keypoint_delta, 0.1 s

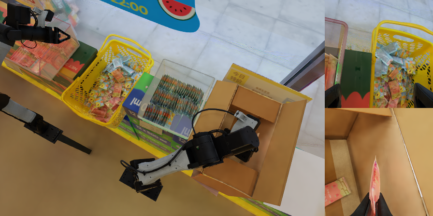R 281 686 151, 73 63 26, 63 -48 -61, 6. L -462 758 654, 54 69 48, 83 -37 -41, 74. Camera 1208, -1 93 37, 100 1 0

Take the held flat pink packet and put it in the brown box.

R528532512476523493475528503 L421487486480529506467490523
